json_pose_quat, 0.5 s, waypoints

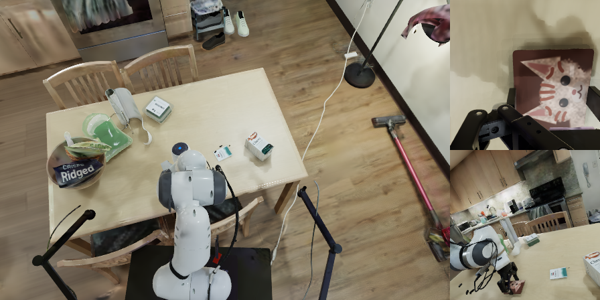R 532 78 13, 0 -1 -100, 92 39 -1, 78. Camera -102 -100 1589, 46 0 -89, 0 -100 1
{"arm": {"position": [0.532, 0.078, 0.013], "rotation": [0.001, 0.550, 0.835, -0.005], "gripper": 0.078}}

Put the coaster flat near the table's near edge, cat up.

{"arm": {"position": [0.541, 0.077, 0.007], "rotation": [0.007, 0.538, 0.843, -0.001], "gripper": 0.060}}
